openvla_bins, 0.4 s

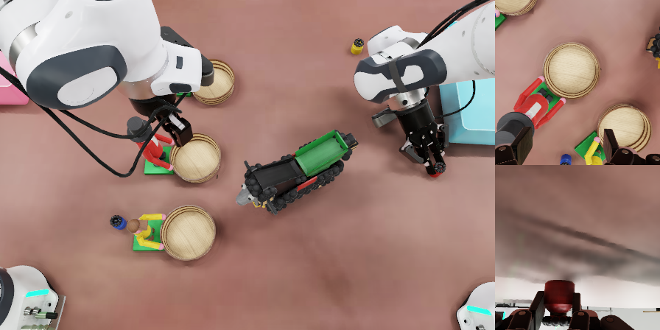R 465 3 923, 46 87 19, 85 -49 18, 29. L -155 -68 721, 0 37 93, 71 65 -26, 68. Camera 896, -2 -36 -93

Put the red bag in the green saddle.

119 107 93 148 118 132 0 128 128 128 128 128 128 198
